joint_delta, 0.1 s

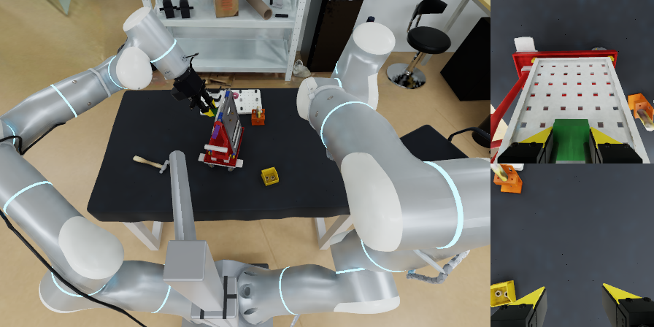R joints 102 -51 -93 126 10 37 -12, 519 -329 251, 17 3 -99, 19 -98 0, 48. L joints 25 -41 -46 93 44 17 -117, 592 75 236, -10 -50 -86, 98 -19 0, 30. Camera -115 -42 965, 55 -1 -84, 1 -100 2

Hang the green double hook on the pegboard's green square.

R500500500500500500500501 L554498480527465540531470
